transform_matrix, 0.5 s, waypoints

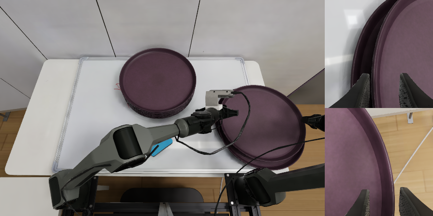R 242 -598 102, 50 7 -86, -9 -99 -14, 26. L 305 -256 84, 50 -55 -67, -26 -83 49, 24. Camera -1 -2 761, 42 -1 -91, -2 -100 0
right matrix: 0.862 -0.089 0.499 0.242 -0.145 -0.987 0.075 -0.598 0.485 -0.137 -0.864 0.102; gripper: 0.026
left matrix: 0.827 -0.261 0.498 0.305 0.070 -0.831 -0.552 -0.256 0.558 0.491 -0.669 0.084; gripper: 0.024

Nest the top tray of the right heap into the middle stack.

right matrix: 0.861 -0.094 0.499 0.249 -0.146 -0.987 0.066 -0.600 0.487 -0.130 -0.864 0.074
left matrix: 0.827 -0.260 0.499 0.314 0.074 -0.830 -0.553 -0.266 0.558 0.494 -0.667 0.058; gripper: 0.023
